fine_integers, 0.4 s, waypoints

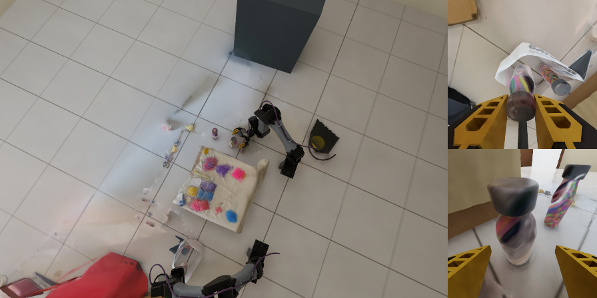R 379 -345 -158, 67 67 -32, 72 -70 2, 92. L 357 536 1, 3 2 -100, 53 -85 0, 32. Camera 292 104 1285, 10 -24 -97, -92 -40 1
37867,-34468,-15841,-20648,-8929,-14956,9184,35650,53552,62,-30094,-8712,-595,3162

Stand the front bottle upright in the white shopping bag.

37533,-32604,-16321,-19828,-8650,-14789,9299,35206,53678,-1703,-30083,-8794,-278,0
